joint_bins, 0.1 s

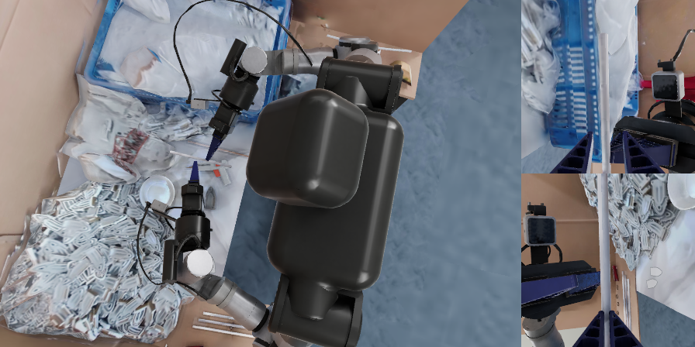R joints 3 -37 4 -112 -103 62 -82, 298 -76 222, 32 90 -29, 0 -31 -95, 6. L joints -6 22 -15 -114 79 57 66, 325 -41 229, 30 -91 -29, -1 -31 95, 25. Camera 108 105 1252, 4 -16 -99, -98 -22 0

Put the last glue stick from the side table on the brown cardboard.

128 128 128 128 128 128 128 0 125 125 125 132 125 126 128 65
